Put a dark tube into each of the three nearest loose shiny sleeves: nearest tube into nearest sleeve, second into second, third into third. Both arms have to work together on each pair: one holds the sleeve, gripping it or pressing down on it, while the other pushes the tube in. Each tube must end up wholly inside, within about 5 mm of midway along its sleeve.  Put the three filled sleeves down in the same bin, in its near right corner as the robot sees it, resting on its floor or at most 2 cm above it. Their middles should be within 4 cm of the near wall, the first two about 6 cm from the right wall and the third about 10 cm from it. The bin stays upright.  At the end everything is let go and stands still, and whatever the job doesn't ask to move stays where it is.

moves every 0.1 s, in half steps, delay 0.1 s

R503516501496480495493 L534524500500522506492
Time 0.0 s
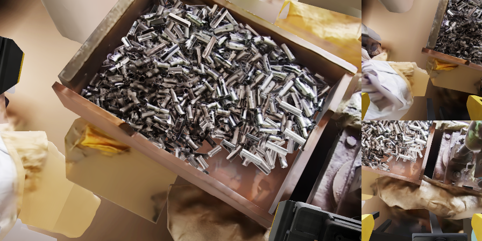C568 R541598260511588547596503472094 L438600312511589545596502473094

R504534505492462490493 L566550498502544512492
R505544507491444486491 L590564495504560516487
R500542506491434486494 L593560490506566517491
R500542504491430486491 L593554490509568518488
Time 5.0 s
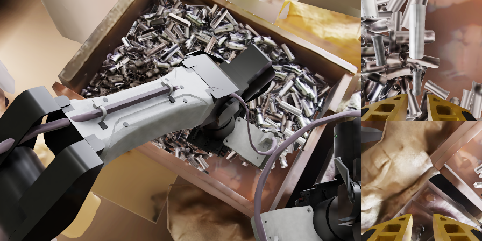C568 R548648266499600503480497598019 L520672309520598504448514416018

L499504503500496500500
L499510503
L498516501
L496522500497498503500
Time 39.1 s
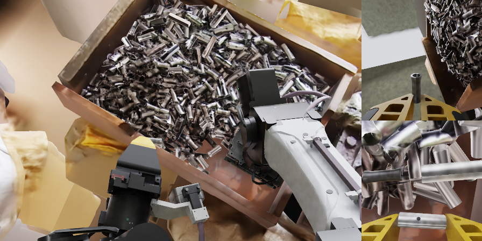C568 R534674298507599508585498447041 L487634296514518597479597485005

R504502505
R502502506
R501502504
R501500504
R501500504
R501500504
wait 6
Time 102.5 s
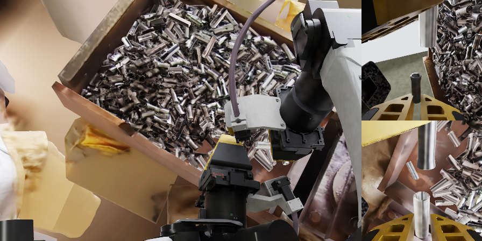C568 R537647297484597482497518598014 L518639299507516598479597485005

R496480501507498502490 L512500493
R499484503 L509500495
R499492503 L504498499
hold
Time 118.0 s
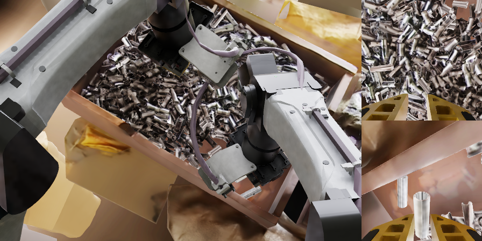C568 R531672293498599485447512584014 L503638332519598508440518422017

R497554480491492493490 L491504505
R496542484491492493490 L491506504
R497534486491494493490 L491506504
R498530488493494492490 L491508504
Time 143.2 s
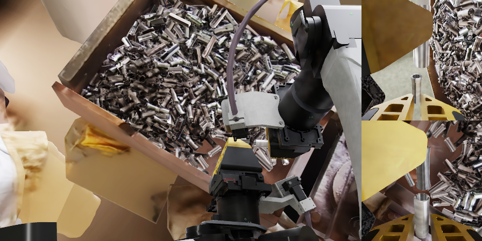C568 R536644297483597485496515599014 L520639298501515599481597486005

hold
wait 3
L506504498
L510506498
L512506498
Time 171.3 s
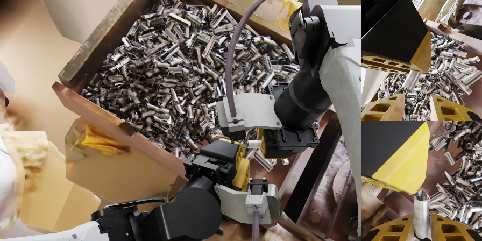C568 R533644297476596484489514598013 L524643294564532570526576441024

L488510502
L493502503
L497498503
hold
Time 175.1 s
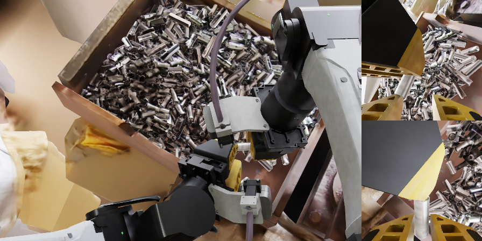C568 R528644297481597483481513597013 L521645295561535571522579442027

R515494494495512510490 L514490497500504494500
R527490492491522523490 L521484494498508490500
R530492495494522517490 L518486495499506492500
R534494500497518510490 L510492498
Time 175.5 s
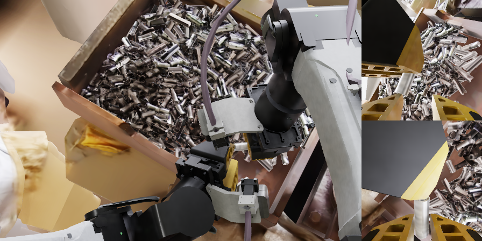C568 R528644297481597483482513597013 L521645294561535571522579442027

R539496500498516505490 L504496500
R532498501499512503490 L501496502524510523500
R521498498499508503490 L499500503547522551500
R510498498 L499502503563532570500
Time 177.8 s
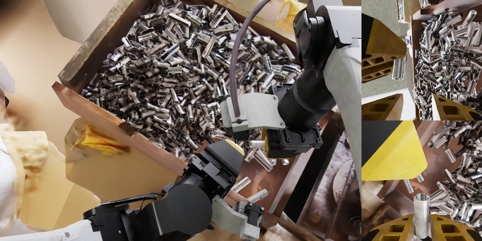C568 R534644297476596484490514598013 L518644296562535570475594475027

R498518501502482495490 L357484529
R491532499503470490490 L367486521502508499500
R485544499501460487490 L375488516502512499500
R474550499502452484490 L389480512502516499500
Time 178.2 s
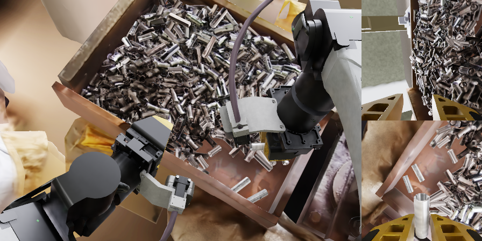C568 R534646296478596483483513598013 L492641304558535574478594473027

R470556501502448482490 L400476508502518499500
R471564498499448481490 L448484494504522499500
R475568497497448480490 L493492481504524499500
R479572495497454480490 L513506478500520500500
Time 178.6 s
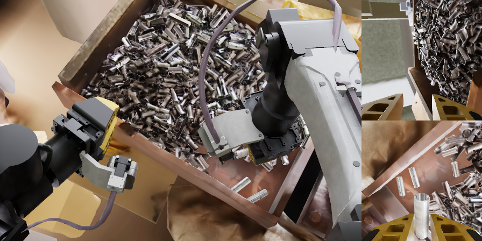C568 R528652297487598482461512591013 L475637308558534574478594474027

R481574496497460482490 L507508485500512500500
R488578492496470484490 L502506489500506500500
R492582490497478486490 L499506492
R495586487496486489490 L498506494
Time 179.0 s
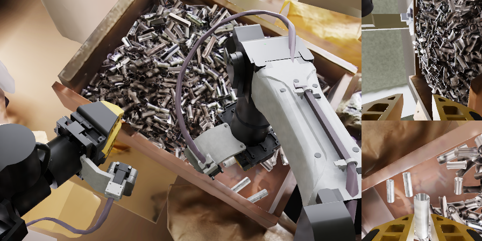C568 R525661297495598482446513583013 L477637307563534570477594476027

R496588484495490491490 L496508495
R495578482495492491490 L497508497
R495568481495494491490 L497504499
R494552485495494493490
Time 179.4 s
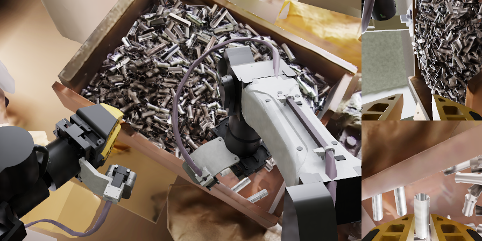C568 R524673295497598482444513581013 L476638306563534570476594476027

R495546487495496493490
R496536491497496493490
R496528491497496493490
R497522493497496493490
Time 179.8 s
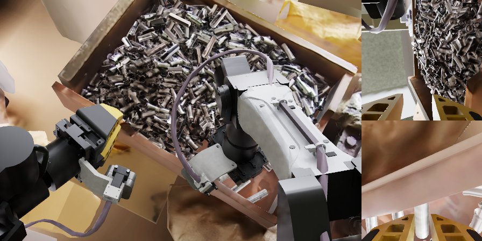C568 R524677294497598482443514581013 L476638306563534570476594475027

R498520494497496493490
R498520494497496493490
R498520494497496493490
R498516494498498494490
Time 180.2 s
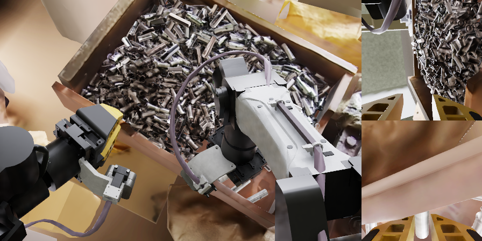C568 R523678294498598481442515580013 L476638306563534570476594475027

R501510497
R502504499
hold
hold
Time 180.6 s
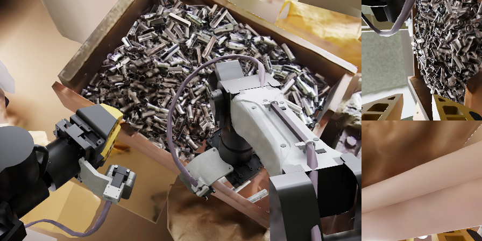C568 R523679294500598481442516580013 L476638306563534570476594475027

hold
hold
R500502500500500500514
R500502500498500501505
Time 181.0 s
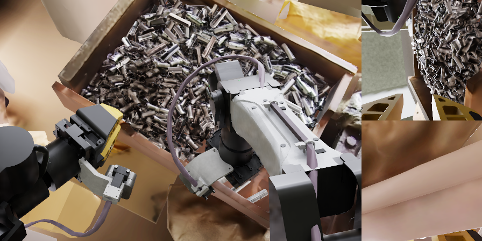C568 R524679294501598481442516580014 L476638306563534570476594475027

hold
hold
R496486512504500500500
R494472524510500503500
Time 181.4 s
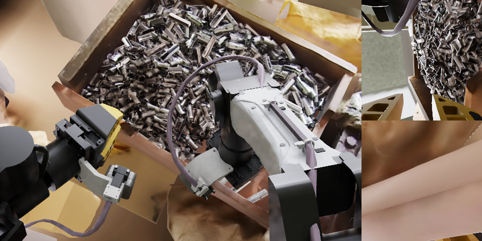C568 R524680294501598481442516580018 L476638306563534570476594475027

R494448524507500502500
R496422523504500500500
R505414524508500499500
R513416523513502499500
R534426511520506497500
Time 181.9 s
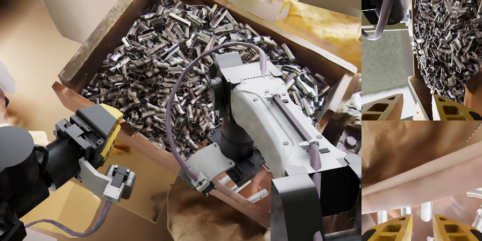C568 R524673293502597476442521579018 L476638306563534570476594475027

R551434504528510494500
R567452491526512490500
R578474479521514488500
R565496479510512488500
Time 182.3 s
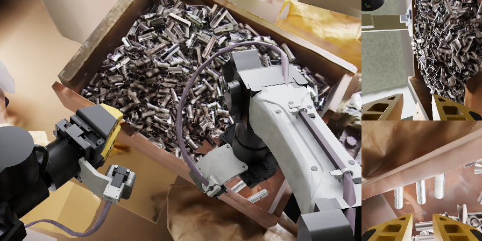C568 R530667291503599484446515583018 L476638306563534570476594475027

R550504481505510490500
R532516490499506492500
R524522491494504496500
R518516497497504497500
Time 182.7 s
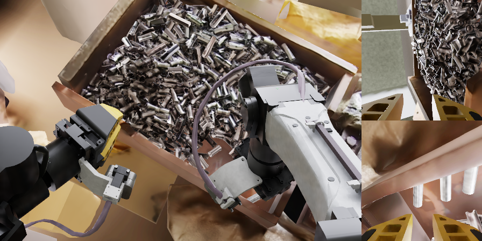C568 R535670287507598483449519584018 L476638306563534570476594475027

R516512498
R513502501
R514498503
R514498503
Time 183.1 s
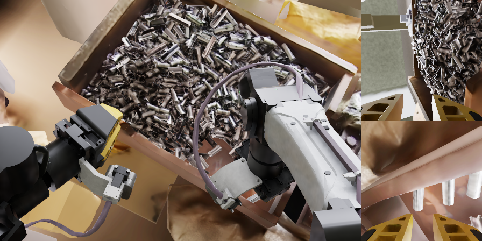C568 R536672287508598481450520584018 L476638306563534570476594475027

R511498502
R507498502
hold
hold
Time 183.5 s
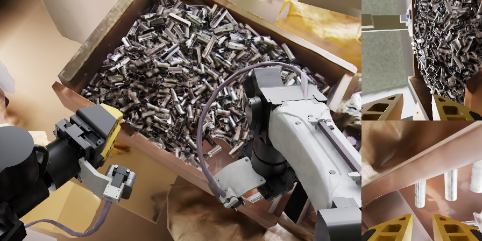C568 R538672287508598482451520585018 L476638306563534570476594475027

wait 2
R502506499496500500500
R501514497490500497500
R503518497487500499500
R502516499489500498500
R503514503489500498500
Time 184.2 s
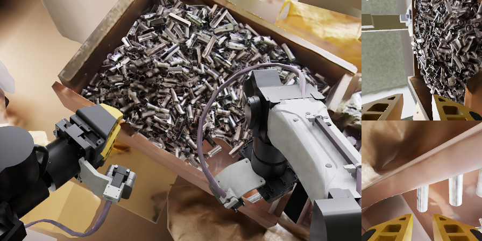C568 R538674286509597478451523584018 L476638306563534570476594475027

R504518500488502496500
R506522498486502497500
R507520495488500496500
R508518493490500495500
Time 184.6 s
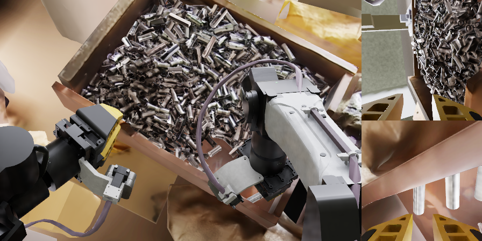C568 R537675287508596475452526584018 L476638306563534570476594475027

R510516492492500495500
R512512491492500495500
R512512491492500495500
R510512492492500495500
R512512491492500495500
R510512492492500495500
R512512491492500495500
R512512491492500495500
R507494497497520493491
R504478500500540489491
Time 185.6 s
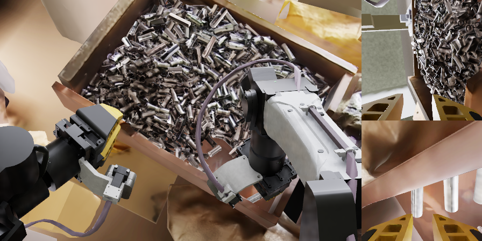C568 R537676287508596474452527584015 L476638306563534570476594475027

R502468506508560488487
R499462513515572488491
R498462516522582490500
R495462515526590490500
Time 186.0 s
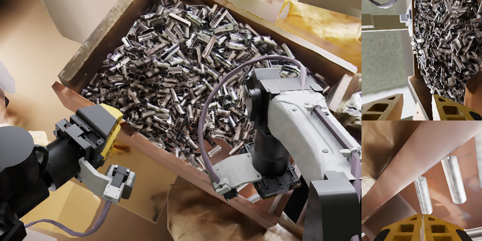C568 R539674286508596472477529593000 L476638306563534570476594475027

R492468507526594490500
R491476499523596493500
R490484495519588495500
R492488497518580497500
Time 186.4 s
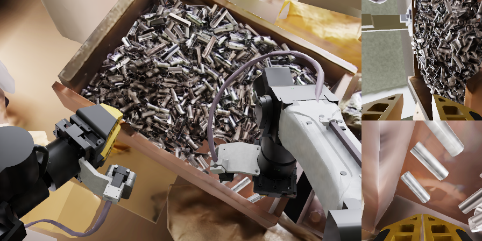C568 R539671286505598482521517596000 L476638306563534570476594475027

R493498494515560499500
R495506491511544500500
R495514487508528503500
R497516486506518504500
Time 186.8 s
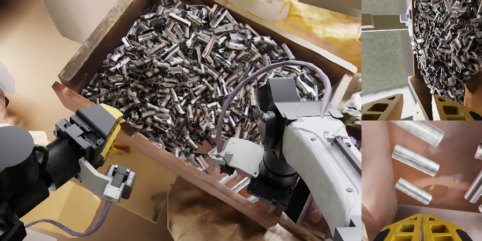C568 R540674284505599487547509588000 L476638306563534570476594475027

R495506493504510505500
R495494498504506505500
R496492500501504504500
R497492499
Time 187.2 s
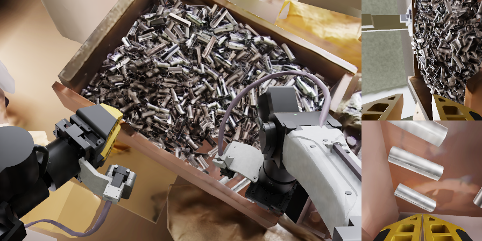C568 R540676283503599488551509586000 L476638306563534570476594475027

R496490501503504503500
R496490501503504503500
R498492501
R496494501
R496496501
R496498501
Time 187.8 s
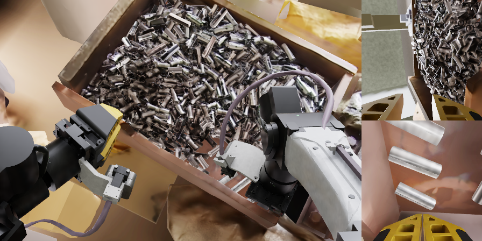C568 R540676283502599489552508585000 L476638306563534570476594475027

R498498501
hold
hold
hold
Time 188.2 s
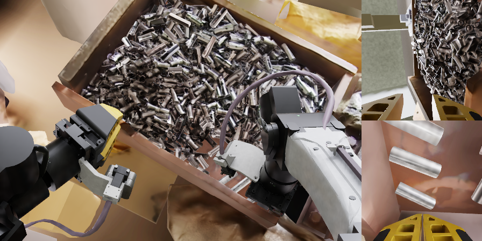C568 R539675283502599489553508585000 L476638306563534570476594475027

hold
R494500502
R491502504
R491504504
R489506504
R491506504
R493506503
R493506503
R493506503
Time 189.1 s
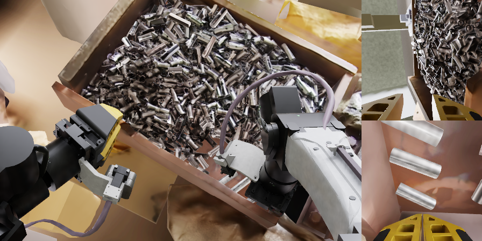C568 R539675283502599489553508584000 L476638306563534570476594475027

R493506503
R493506503
R493506503
R494506502
R496506501
R499506503
R499504503
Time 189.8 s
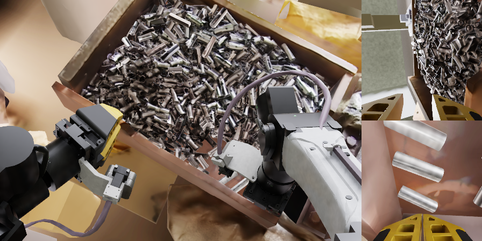C568 R538676283502599489553508585000 L476638306563534570476594475027

hold
R500498504
R500498504
R500498504
R500498504
R500498504
R501498504
hold
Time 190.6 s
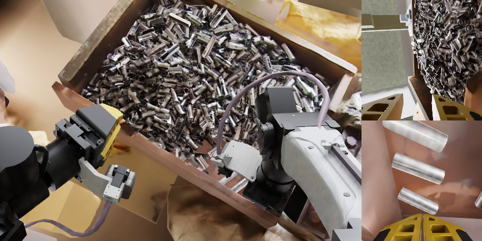C568 R538676283502599489553509585000 L476638306563534570476594475027

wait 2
R500504500
R498512501
R500514500
R500514496
